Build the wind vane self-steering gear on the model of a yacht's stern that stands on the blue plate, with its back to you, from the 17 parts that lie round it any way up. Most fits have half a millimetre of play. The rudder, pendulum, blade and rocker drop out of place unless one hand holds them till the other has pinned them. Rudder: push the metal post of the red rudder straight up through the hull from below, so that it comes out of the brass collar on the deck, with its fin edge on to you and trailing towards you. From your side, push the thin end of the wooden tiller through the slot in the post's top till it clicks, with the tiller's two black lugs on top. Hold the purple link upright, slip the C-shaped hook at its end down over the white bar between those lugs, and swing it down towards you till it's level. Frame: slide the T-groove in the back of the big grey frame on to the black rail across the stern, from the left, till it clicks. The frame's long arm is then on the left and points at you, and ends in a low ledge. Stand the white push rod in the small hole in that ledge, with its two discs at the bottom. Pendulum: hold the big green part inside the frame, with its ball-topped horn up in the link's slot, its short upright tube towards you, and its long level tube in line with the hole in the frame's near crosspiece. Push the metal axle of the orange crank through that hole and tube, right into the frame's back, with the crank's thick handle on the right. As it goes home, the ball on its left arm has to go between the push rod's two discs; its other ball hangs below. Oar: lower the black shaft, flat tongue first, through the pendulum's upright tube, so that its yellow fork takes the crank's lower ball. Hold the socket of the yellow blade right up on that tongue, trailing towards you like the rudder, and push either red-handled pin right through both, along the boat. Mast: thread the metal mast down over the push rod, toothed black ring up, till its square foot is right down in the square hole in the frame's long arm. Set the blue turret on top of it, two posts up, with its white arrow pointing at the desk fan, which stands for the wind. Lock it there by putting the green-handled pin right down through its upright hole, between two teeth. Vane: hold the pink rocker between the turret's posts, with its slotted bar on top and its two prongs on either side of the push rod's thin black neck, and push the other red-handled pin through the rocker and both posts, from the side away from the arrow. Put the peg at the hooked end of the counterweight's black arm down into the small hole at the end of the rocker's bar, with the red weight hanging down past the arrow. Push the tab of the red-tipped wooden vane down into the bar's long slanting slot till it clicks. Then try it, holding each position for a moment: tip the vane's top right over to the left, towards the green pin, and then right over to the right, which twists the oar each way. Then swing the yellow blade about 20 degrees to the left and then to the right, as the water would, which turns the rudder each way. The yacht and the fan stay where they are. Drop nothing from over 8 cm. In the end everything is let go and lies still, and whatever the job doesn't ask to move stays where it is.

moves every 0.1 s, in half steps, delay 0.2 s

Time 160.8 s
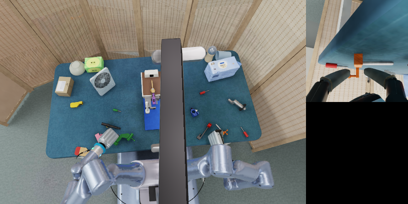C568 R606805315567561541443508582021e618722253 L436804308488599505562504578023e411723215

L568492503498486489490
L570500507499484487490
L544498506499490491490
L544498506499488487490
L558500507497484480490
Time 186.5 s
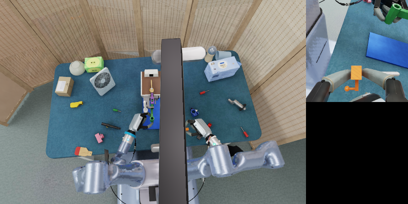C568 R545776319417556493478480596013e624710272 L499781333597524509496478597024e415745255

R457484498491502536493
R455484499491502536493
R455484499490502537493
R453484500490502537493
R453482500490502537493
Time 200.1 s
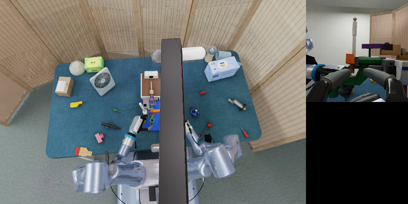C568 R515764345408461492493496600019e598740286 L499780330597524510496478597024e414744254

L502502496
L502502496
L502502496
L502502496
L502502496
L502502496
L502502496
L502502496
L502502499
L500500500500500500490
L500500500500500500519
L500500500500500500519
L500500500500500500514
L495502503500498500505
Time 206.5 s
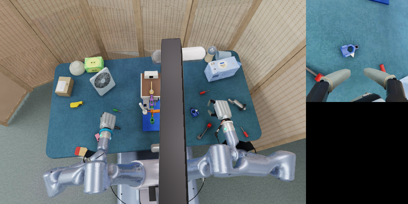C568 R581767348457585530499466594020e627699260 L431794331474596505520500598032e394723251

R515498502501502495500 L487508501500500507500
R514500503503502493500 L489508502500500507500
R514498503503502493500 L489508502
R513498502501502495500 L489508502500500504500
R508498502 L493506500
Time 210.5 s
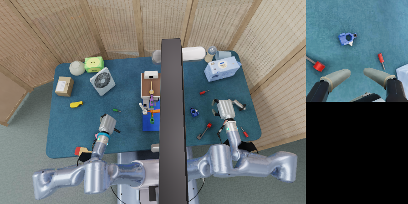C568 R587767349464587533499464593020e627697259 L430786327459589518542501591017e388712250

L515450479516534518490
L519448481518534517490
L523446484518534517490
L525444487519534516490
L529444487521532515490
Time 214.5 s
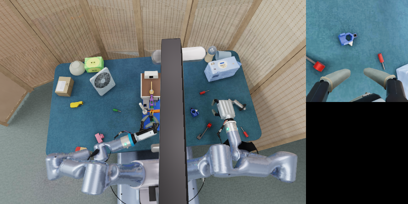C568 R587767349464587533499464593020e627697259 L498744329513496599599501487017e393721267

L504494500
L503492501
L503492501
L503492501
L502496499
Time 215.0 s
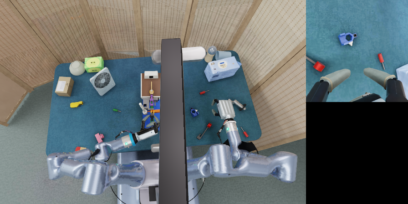C568 R587767349464587533499464593020e627697259 L499744329513496599599501487017e394722268

hold
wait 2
L499502503499502498490
L499506505496504498490
L500510504
L498512501
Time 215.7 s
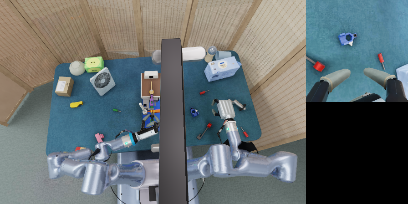C568 R587767349464587533499464593020e627697259 L499744329514496599599500486017e394722268

L498514501
L500514500
L502514499
L502512499
L500508500
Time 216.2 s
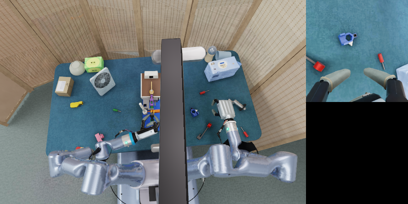C568 R587767349464587533499464593021e627697259 L499746330515496599599500485017e395722270

hold
hold
hold
L502518499
L502534499
L502542499
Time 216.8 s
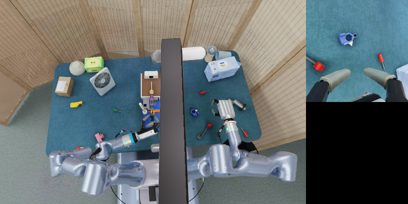C568 R587767349464587533499464593021e627697259 L499748330515496599599500485017e395723270

L500540500
L501538502
L503532501
L502522499
L500518500
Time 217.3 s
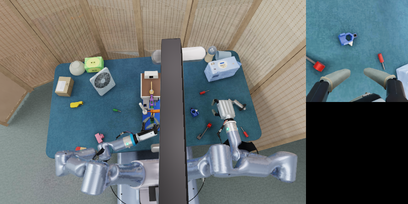C568 R587767349464587533499464593021e627697259 L499757330515497599599500485017e399728271

L500516500
L502516499e508512490
L502514499e508512490
L498514501
L498510501
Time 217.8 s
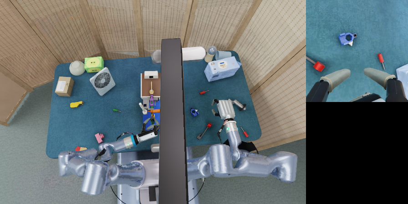C568 R587767349464587533499464593021e627697259 L499763330515497599599500485017e402731271

L500510500
L500510500
L500506500
hold
hold
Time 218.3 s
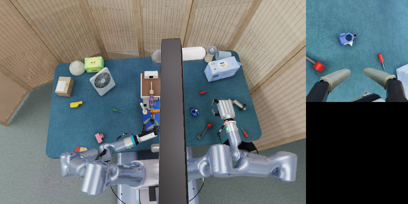C568 R587767349464587533499464593021e627697259 L499765331515497599599500485017e403733270

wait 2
L500500500500500500530
L500502500500500500530
L500502500500500500519
L500500500500500500506
hold
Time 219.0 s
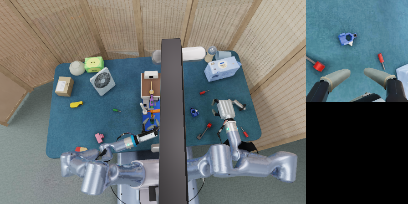C568 R587767349464587533499464593021e627697259 L499765331515496599599500485032e403733270

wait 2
L498500492
L497498483
L496500474
L494502471
L495504480
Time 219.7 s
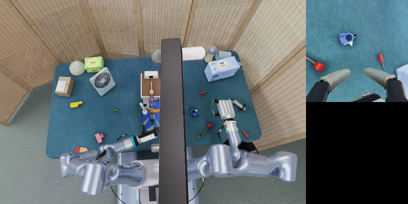C568 R587767349464587533499464593021e627697259 L499765328515496599599499485035e403733269

L495502484
L495500484
L494502483
L493502485
L496500486
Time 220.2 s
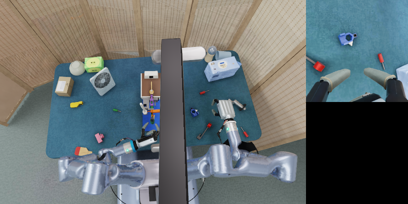C568 R587767349464587533499464593021e627697259 L498765323515496599599500485035e401732265

L496500486
L496500486
L495500491
L496500498
hold
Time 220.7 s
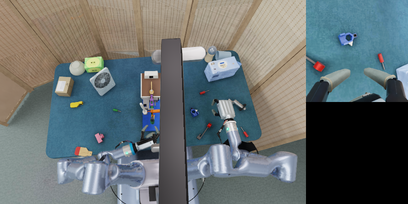C568 R587767349464587533499464593021e627697259 L498765320515496599599500485035e401732263

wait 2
L469508507498494497500
L441514515494488494500
L430516519492484495500
L431514521493482492500
L430514524493480492500
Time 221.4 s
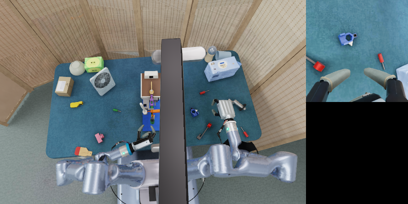C568 R587767349464587533499464593021e627697259 L490767321510499599599497490035e400732260

L431512525490480492500e502502464
L457506517494486494500e502502473
L455508518497484495500
L444512523492480491500
L435512528489476490500
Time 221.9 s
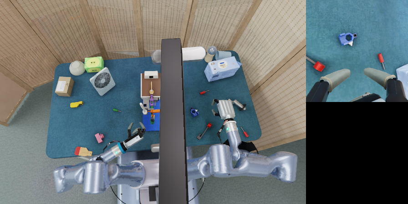C568 R587767349464587533499464593021e627697259 L475770326496505600599491505035e399731254

L437510527489476490500
L434512526489474490500
L444512523492478491500e511508468
L444512523491476489500e514508466
L438512526489472490500
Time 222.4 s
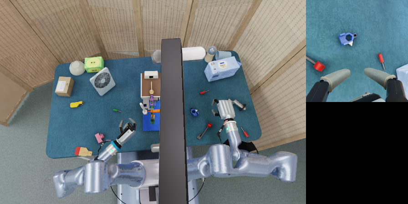C568 R587767349464587533499464593021e627697259 L460774332477515596595484525035e400732249

L448510522490478492500
L448510522489478490500
L440514525488474488500
L450510521490478492500
L451510520490478492500e513506476
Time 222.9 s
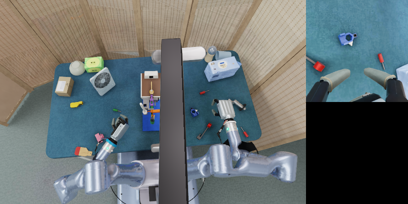C568 R587767349464587533499464593021e627697259 L446777338460526588586480546035e403733243

L442512524488472488500e517508471
L452512517490478492500
L453512519489478490505
L442514524488472488505
L453510519490478492505
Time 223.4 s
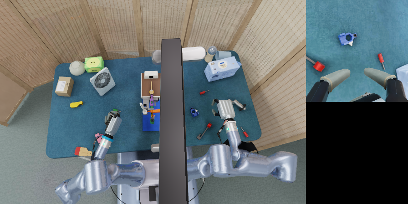C568 R587767349464587533499464593021e627697259 L433779343446538575574478564035e405734238

L455510518489480490506
L442512524488474488505
L450510518492478491500e523514488
L455512518489478490505e527518491
L444514523487474489505
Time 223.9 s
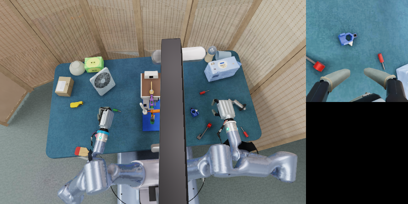C568 R587767349464587533499464593021e627697259 L419782348435549559557479580038e408736236

L453510519491478489500
L455514518491480489500
L445516524488476488500
L451510523491478489500
L455510523493480488500
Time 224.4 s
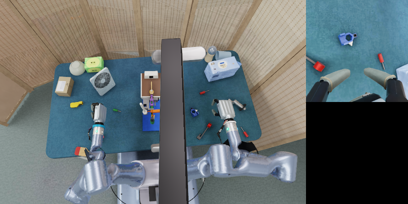C568 R587767349464587533499464593021e627697259 L406785353429558540538484591040e415740236

L446514526490478487500
L447514525490478487500
L453518524492480486500
L450522526492480486500
L442520528492478486500
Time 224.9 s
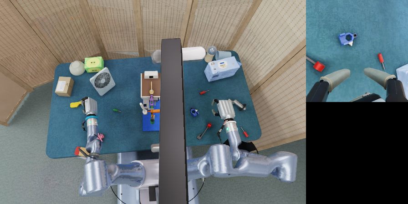C568 R587767349464587533499464593021e627697259 L391788359428566521519490598040e425748242

L446520530490476483500
L446522530490476480500e390450569
L436528525486478485500e398446574
L440514513490484495500
L465510516496492498500
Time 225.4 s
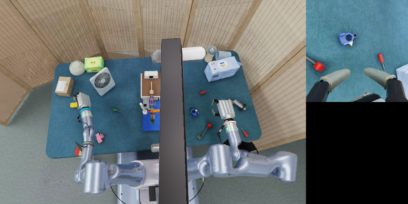C568 R587767349464587533499464593021e627697259 L377793366432574504502495600040e418746256

L475516517498494497500
L475514513
L484512512499498498500e490488525
L487510510497498499500e487486524
L485502509497498502500
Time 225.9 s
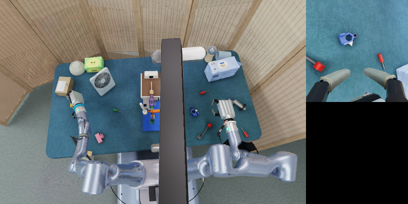C568 R587767349464587533499464593021e627697259 L368796368434575497493499600040e412742265

L487506506
L490506506501496497500
L490506506
L494506509
L496504505e493492511
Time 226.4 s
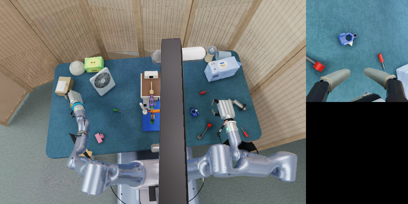C568 R587767349464587533499464593021e627697259 L364799370435576493490501600040e411740269

Le491492508
hold
hold
hold
hold
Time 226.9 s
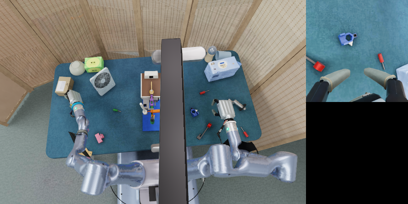C568 R587767349464587533499464593021e627697259 L363800370435576493491501600040e410739271

L510518501497498499506
L516534500497498499506
L522536501500500500505
L510528501
L502522499
L500520500
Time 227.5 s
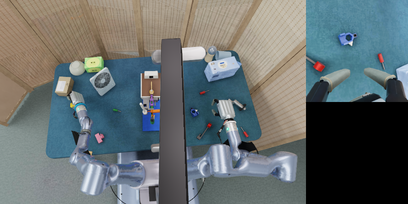C568 R587767349464587533499464593021e627697259 L366805370437577492489501599042e413740274

L501512502
L498506501
L496508500
L492510498e494488518
L493504500
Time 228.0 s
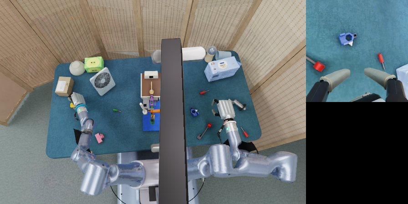C568 R587767349464587533499464593021e627697259 L365809370436577492489501599042e414740277

L491504501
L491508501
L496504500498500501460
L500500500498500501460
L503500501499500498472
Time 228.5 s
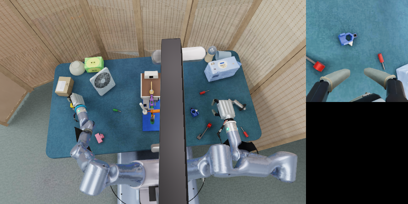C568 R587767349464587533499464593021e627697259 L363811370436576492489501599038e414738280

L499502498499500498472
L499502498500498500472
hold
hold
hold
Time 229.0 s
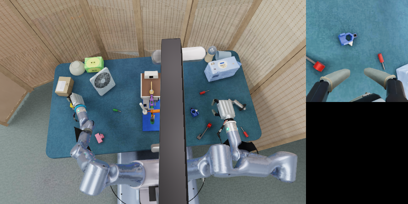C568 R587767349464587533499464593021e627697259 L363811370435576491489502599034e414738279

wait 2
R526508484496508498500 L511484498503502498490
R550514470492514495500 L518468496505504497490
R562518463491518496500 L516462492508502493490
R555518464489520497500 L528460488511502491490
R552520466488524496500 L544456487514504489490
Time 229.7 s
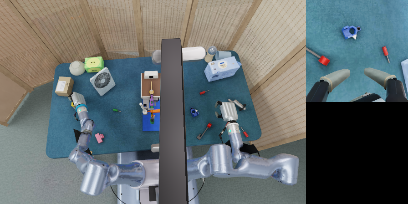C568 R593769345468589532504467594021e627696256 L367807370436576495491500600034e412739274

R550520470488524496500 L550456486514506489490
R546520472489524497500 L552460485515506491490
R541518475489524497500 L556464485515506491490
R539518476489524497500 L558466484515506491490e492496460
R522510486494514501500e496506482 L535480488509504495490e486490481
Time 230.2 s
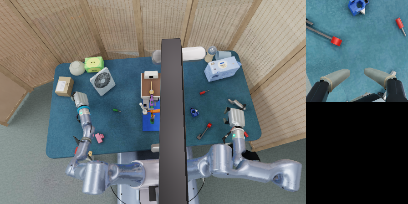C568 R605774338477593528519476595021e626694252 L377796368442581507496489599034e410741261

R522510486495514499500e494508483 L532480487508504498490
R529514482491520496500 L546474484512506493490
R535518476490524499500 L565474484514508492490
R521508488496514500500 L537486487507504496490
R522510486493516500500 L539488488505508490490e485488483
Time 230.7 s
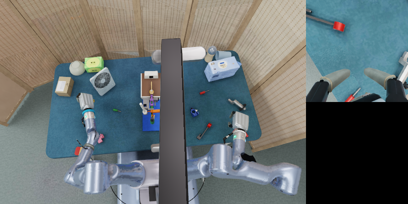C568 R615778332486596523536484592021e625696249 L392788365449584520500477597034e410741252

R534516479488524496500 L552484482507512481490e480480475
R532516480491524496500 L551484483506512482490
R532516483492524498500 L550488482505514481490
R539518479488526496500 L560488480504516476490
R532514483492522498500 L545492482502514485490
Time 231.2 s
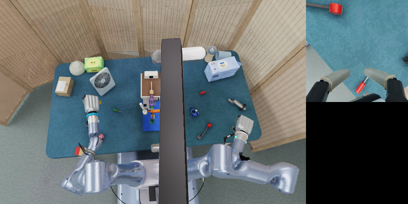C568 R623782327493598516551490585021e625700250 L405784362464588530505469595034e408739246

R531516481492522498500 L547494481501514483490
R542520477488526496500 L556496477501516478490
R535516481489522497500 L547498481500514484490
R537518480491522496500 L544500480498514485490
R545522475487528494500e494532509 L555500476495516477490
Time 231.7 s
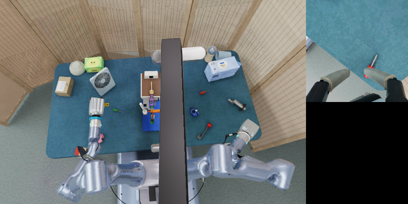C568 R633787321499600507568496573021e625705253 L419782358488593536510465593034e406735240

R539520479490522495500e492530502 L544504480496514486490
R536522483492522498500 L541506480496512486490
R547530474489524497500 L551506476495514480490
R544526476491522496500 L548504478495514484490
R541536480491518496500e485540498 L544506480495512484490
